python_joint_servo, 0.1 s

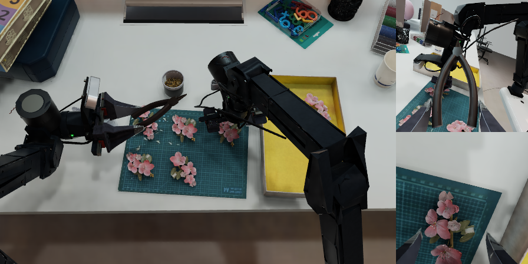R joints 28 125 105 -62 4 17, 402 -106 40, 11 0 -99, 18 -98 2, 68. L joints -5 99 44 54 79 -15, 343 105 186, 12 -99 0, -95 -11 31, 49. Camera -3 -5 851, 43 -2 -90, -1 -100 2
right.servo_j([0.484, 2.175, 1.824, -1.091, 0.069, 0.292])
right.gripper.move(0.068)
left.servo_j([-0.085, 1.729, 0.777, 0.939, 1.381, -0.261])
left.gripper.move(0.049)

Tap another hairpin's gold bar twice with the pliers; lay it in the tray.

right.servo_j([0.485, 2.179, 1.795, -1.058, 0.067, 0.280])
left.gripper.move(0.030)
